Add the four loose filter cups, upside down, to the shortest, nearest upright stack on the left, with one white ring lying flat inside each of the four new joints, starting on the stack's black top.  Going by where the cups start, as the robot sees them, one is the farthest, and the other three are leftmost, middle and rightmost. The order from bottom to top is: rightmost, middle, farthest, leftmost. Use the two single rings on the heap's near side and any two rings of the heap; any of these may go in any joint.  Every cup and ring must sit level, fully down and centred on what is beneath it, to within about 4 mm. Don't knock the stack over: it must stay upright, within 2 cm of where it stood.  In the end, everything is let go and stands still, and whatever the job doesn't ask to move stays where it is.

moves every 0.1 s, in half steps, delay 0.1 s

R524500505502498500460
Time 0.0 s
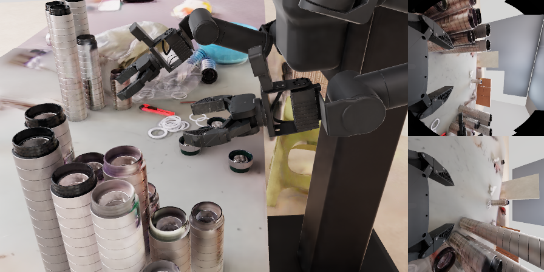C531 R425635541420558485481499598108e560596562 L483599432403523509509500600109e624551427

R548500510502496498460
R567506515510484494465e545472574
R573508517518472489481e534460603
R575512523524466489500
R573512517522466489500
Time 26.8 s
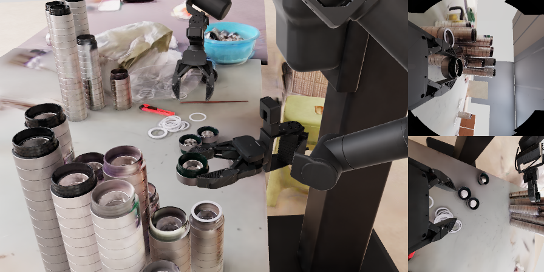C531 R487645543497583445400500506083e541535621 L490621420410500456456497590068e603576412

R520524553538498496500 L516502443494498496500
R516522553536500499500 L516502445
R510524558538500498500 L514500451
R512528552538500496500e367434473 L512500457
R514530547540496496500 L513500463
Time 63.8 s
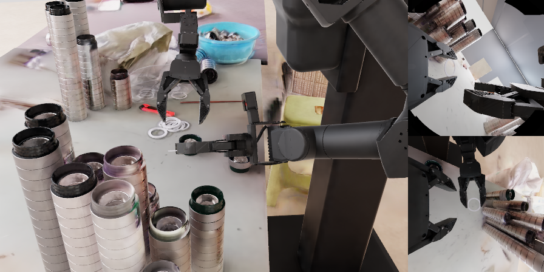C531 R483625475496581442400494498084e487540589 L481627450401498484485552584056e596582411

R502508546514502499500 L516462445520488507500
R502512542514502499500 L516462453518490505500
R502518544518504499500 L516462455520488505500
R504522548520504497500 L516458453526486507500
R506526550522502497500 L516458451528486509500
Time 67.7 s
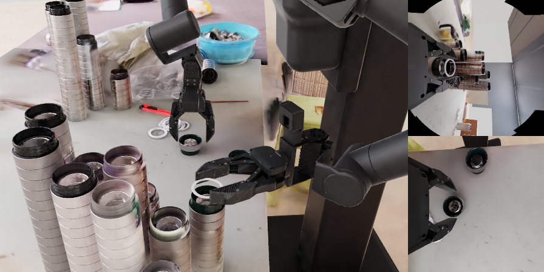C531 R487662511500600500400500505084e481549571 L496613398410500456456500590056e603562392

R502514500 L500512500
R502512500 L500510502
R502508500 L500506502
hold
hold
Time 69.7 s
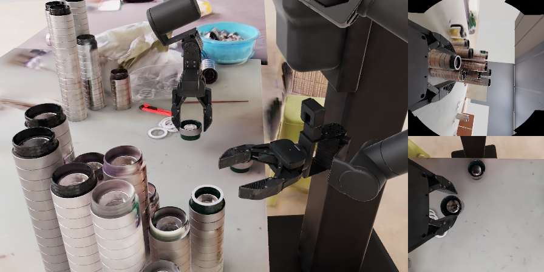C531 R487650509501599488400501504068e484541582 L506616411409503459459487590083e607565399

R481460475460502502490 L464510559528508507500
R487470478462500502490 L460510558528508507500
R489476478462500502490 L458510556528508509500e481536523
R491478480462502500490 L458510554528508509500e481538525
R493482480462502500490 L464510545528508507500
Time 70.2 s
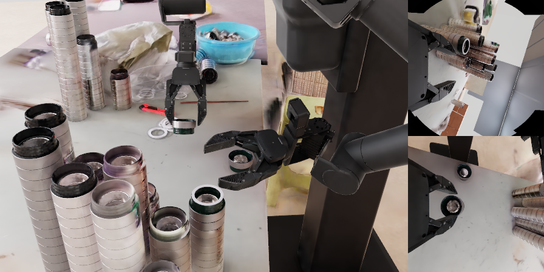C531 R482641500499588453400500503068e496539599 L497619425406507467467462586083e602573403

R491486480462500500490 L468506539528508507500
R489488480462500498490 L469506537528508507500
R489488478462502500490 L471506537528508507500
R489490478462502500490 L471504535526508507500
R491492478462500498490 L471504537526508507500
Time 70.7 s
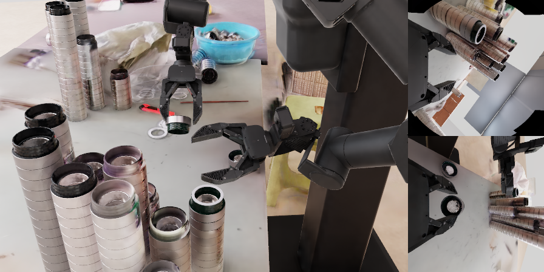C531 R480635492499565424400501501068e505543606 L489621435403509475475439576083e595580405

R489494476462502500490 L469506537528508509500
R489492472462500500490 L469506537528508509500
R491492470462500500490 L469504537528508507500
R489492468462500500490 L471504537528508507500
R493494466462500500490 L470504539526508509500e476518513
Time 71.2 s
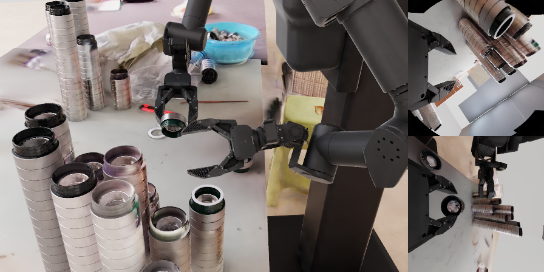C531 R477631485500534406400501501068e506555600 L482623444402508484484421559083e587585406

R491492464462500500490 L470504541526508509500e481518517
R491494464462500500490 L472506541528508507500
R490494462460500500490 L470504541528508507500
R495496464460500500490 L472502539528508507500
R499498468462500500490 L475500537528508507500
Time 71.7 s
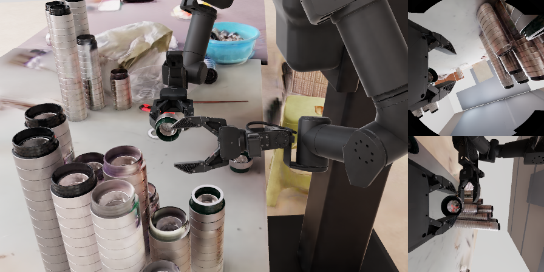C531 R474628476501498400400500499068e507573585 L475625454400505493493408538083e582589409

R499502468472502499490 L480502539532510509500e496506512
R501502468482502499490 L481502537532508509500e503504514
R497498478490502500490 L491502518520504503500
R495496482 L495502514508502502500
R495496482 L495502514
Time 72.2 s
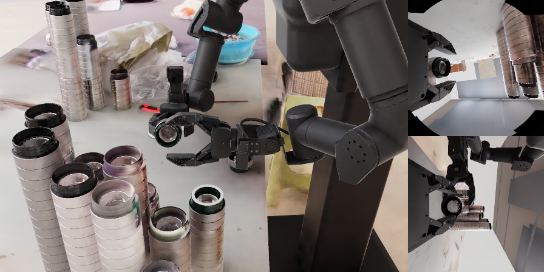C531 R475627470500483401400500500068e511585570 L472626461400500500500402518083e580591411

R498496488 L496502510
R498494488 L498502510
R496496488 L499504514
R495496486 L499504516
R498496490 L498502510
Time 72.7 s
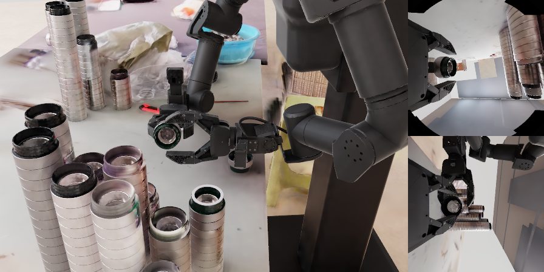C531 R475627467500482402400500500068e511586568 L471627465400500500500402518083e579592414

R496496490 L500502504
R498496488 L500500502
R498496488 L498500504
R498496492 L498502502
R496498496
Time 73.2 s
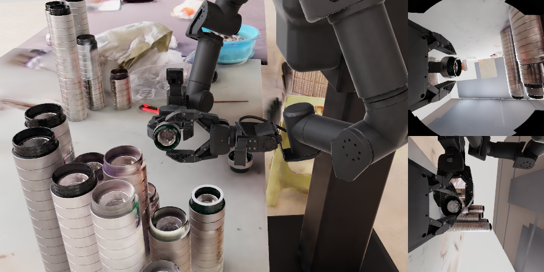C531 R475626465500483402400500500068e510586568 L471627466400500500500402518083e579593415

hold
hold
hold
hold
L502500498502500500479
L504498498502500500479
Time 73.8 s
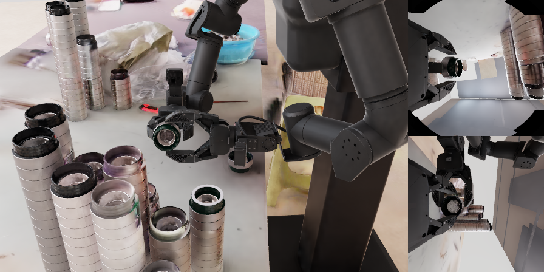C531 R475626464500483402400500500068e510586567 L471627466400500500500402518080e579593415

L502498498500500500483
L502500500500500500493
L502500500500500500494
L502500500500500500494
R500500502500500500516 L502500500500500500504
R500500502500500500516
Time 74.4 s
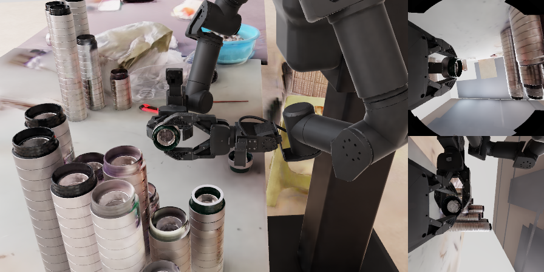C531 R475626464500483402400500500070e510585568 L471627466400500500500402517068e579592414

R499506526500500500514 L501496476
R500510552500500500506 L500492454496500500500
R499516568514502499500 L504496442480494495500
R499516568526500497500 L510498442468490491500
R495510572530498499500 L518494447464490491500
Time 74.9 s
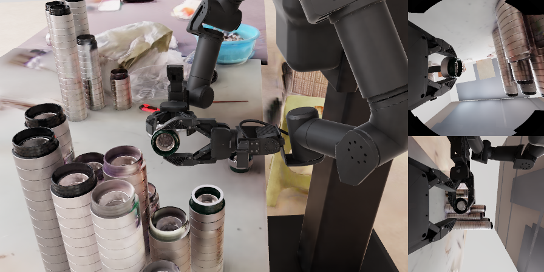C531 R474629475500492400400502500084e510580577 L472625455400503496496405530068e581590409

R493506568530498501500 L522492447462490492500
R495508568530498499500 L524486449464490491500e534480489
R493506568530500499500 L526484449464490489500e542476490
R495508566532500501500 L528482451463488487500
R493508566532500501500 L524480453462488490500
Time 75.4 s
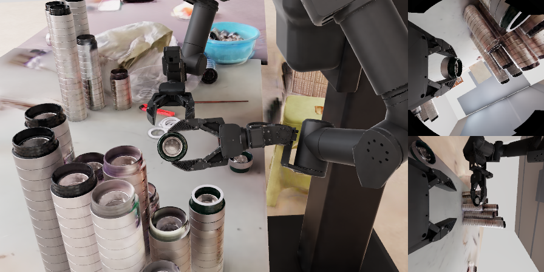C531 R473633492501520402400503500084e508562597 L478621443401508485485421559068e587585406

R491506566530500499500 L520480461462488492500
R493508566530500499500 L519484465464488491500
R494508562530498501500 L517484467464488489500
R494508560530498501500 L517484465464488489500
R494506552530500499500 L519484465464488491500
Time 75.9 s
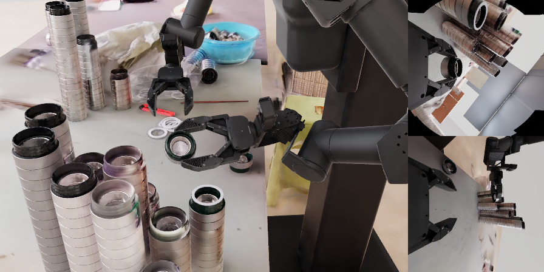C531 R471637509502547412400504500084e511547608 L483615435404508473473447581068e595580405

R494504546530500499500 L519486465464488491500
R496502540530498501500 L519486465464488489500
R494504540530498501500 L519486465464488489500e532476509
R496506540530498499500 L519490465464488491500e530478511
R496506540530500499500 L518494461464488491500
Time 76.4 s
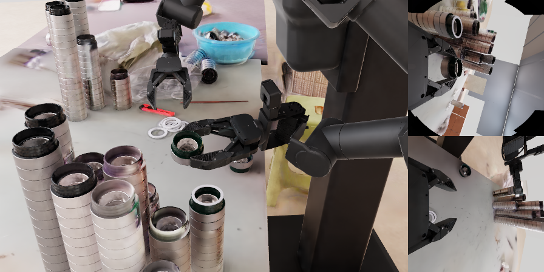C531 R470640520503570429400506501084e514538613 L487612427408504462462479590068e601575405

R494508544534500501500 L516496455466490491500
R494510548538498500500 L516498451470490491500
R494510548538498500500 L516500447482494495500
R494512548538498500500 L516498447
R494518548538498498500e461482482 L516500447
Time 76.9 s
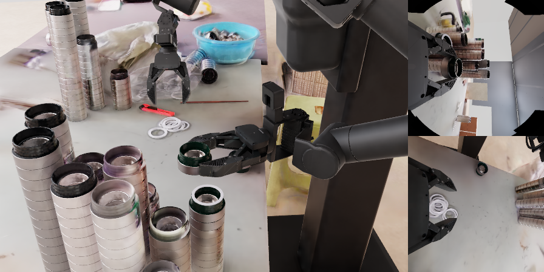C531 R469644534504590457400506504084e512533612 L491611416410500456456500590068e604570402

R494522550538496498500e453484476 L516502449
R494524546538496498500 L514502457e507480484
R496524538538498498500 L511500464e508482490
R501514516522498499500 L507502478
R500518506520498499500 L505502482
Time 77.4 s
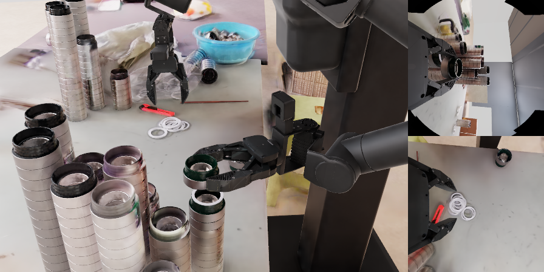C531 R468650545506599486400507504084e501532605 L494611406410500456456500590068e605565397

R500526512526500499500 L507502480
R502526504524496499500 L507500480
R504522500512498500500 L505500484
R504520498 L503502484
R504520502 L503502484
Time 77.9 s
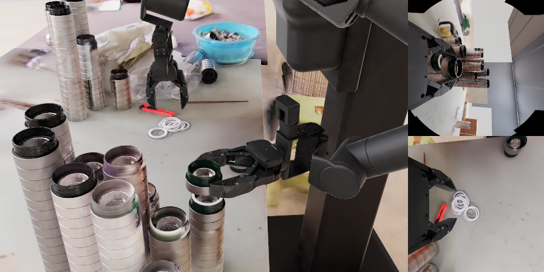C531 R468655547506600501400506505084e493535598 L495611402410500456456500590068e605563395

R504518500 L503500486
R504518498 L506500488
R504518498 L505502486
R504514500 L504502490
R504508500 L500500494
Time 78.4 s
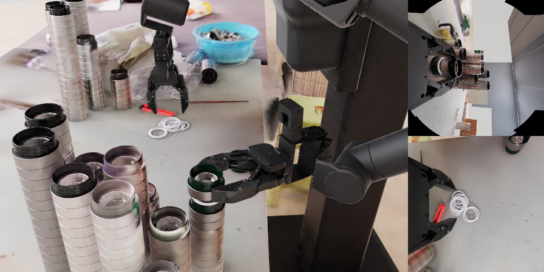C531 R468658547507600501400506506084e493536597 L496611399410500456456500590068e605562394

R502504500
hold
hold
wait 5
R500506500502500498485 L502506500
R500510500506500496485 L502510500
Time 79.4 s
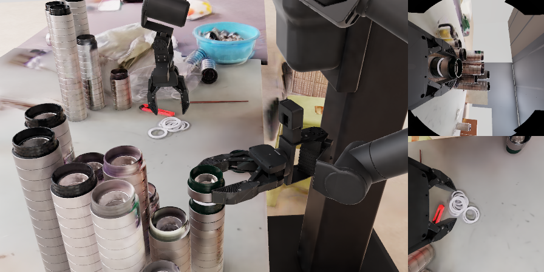C531 R468659547507600501400507505081e492537596 L496611399410500456456500590068e604562394

R502516500506500496488 L502518500
R502518500502500498495 L500520502
R502516502 L500520502
R502510500 L498512502
R502510500 L498510502
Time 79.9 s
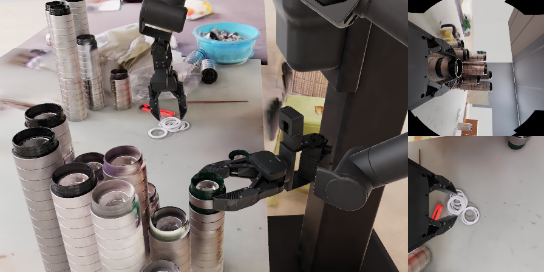C531 R469663547509600504400508505069e491539594 L497616398410501456456500590068e604564395

R500512500 L498512502
R500514500 L500516502
R502514500 L500516502
R502508500 L498510502
hold
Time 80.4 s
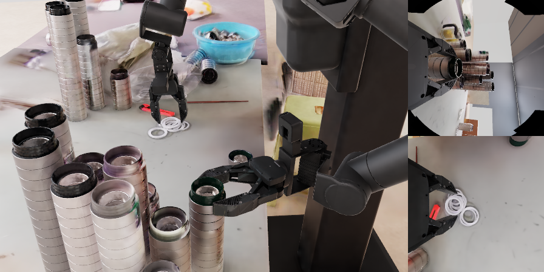C531 R469666547509600504401509505069e490541593 L497619398410501456456500590068e603566396

hold
hold
hold
R500500500500500500481 L500500502500500500514
R500498500500500500481 L500498502500500500508
R500498500500500500485 L500500500500500500506
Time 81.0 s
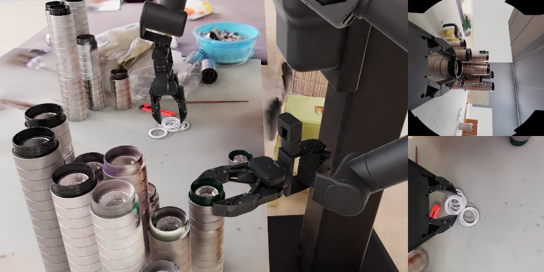C531 R469666547509600504401508505056e490541593 L496618399410500456456500590076e603567396

R500500500500500500494
R500500500500500500494
R500500500500500500494
R500500500500500500504
R500470500 L524500511
R500440500 L549500524
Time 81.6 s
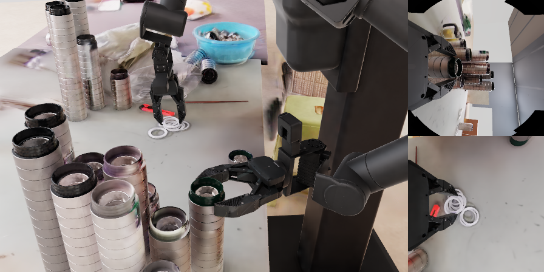C531 R470664547509600504401509505056e491540594 L497618400410499456456500590076e604566397

R494450500 L543506518
R493452484494498502500 L533508527498502498500
R503444472490498500500 L534504539492504498500
R501448472492498500500 L533508537494502496500
R500456460490498500500 L512510542492502494500
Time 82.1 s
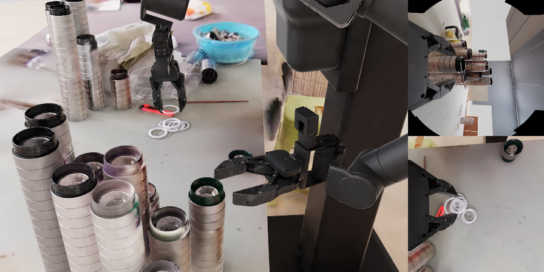C531 R469651543508600499400508503056e492534597 L507619408409499458458504591076e608566402

R506458446488498498500 L494512554488506494500
R502462448488498498500 L490508552490506498500
R502466446488498498500 L484508551490504498500e506518538
R506466438486498499500 L480512555488504496500e504518542
R504468440486496501500 L482510549490504496500
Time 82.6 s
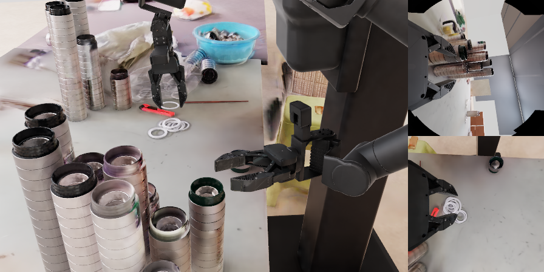C531 R471642530510599489401511501056e492531597 L504622422407498463463515592076e609568409

R504470440488496500500 L482508541490506496500
R507470436486498499500 L482506541488508496500
R506472440488498498500 L483504537488506498500
R508476442488498498500 L483504535488506498500
R509474434486496499500 L481506537488506496500
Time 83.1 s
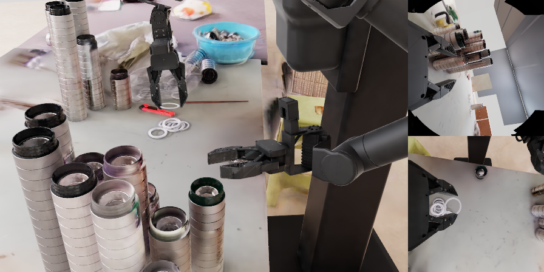C531 R472635515511597479401511498056e489531594 L500623432405497468469526591076e609572415

R508476440488496498500 L483506531490504496500
R508476442486496499500e487494484 L481504537488506496500
R508476438482496499500 L476508545484508497500e488516504
R506478440482496499500 L472508549484508497500e484518503
R508480440482496497500 L470506549484510497500
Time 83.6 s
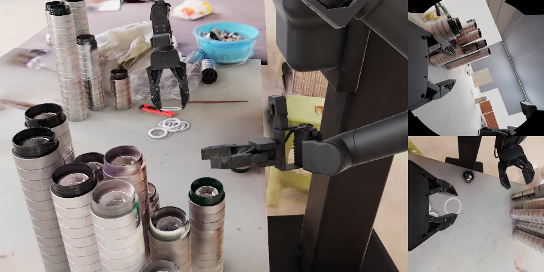C531 R474629500513593465401511492056e487531591 L495626442403497474475539589076e607575418

R510482438482496497500 L470506551484510495500
R510482440482498497500 L468506551482508495500
R512484437482498497500 L466504551482508497500
R510486438482496497500 L464504549484510497500e474524503
R511488433482496497500 L468504543484510495500e474522493
